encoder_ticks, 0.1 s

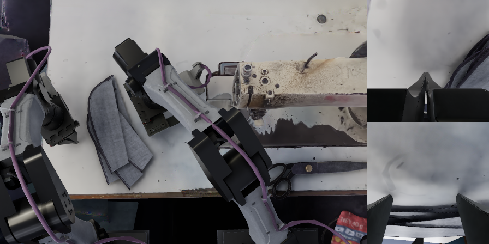R joints 37 126 94 -59 0 102, 309 93 13, -1 -1 -100, -90 -43 1, 87. L joints 20 102 60 -48 7 -10, 253 256 20, 4 -11 -99, 51 -85 11, 0. Camera 45 3 1059, 23 0 -97, -1 -100 0
2471,3480,3112,1380,2046,3208,87,2277,3203,2726,1501,2124,1930,0

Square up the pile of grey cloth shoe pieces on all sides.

2478,3479,3131,1372,2046,3203,87,2275,3209,2738,1502,2136,1929,0
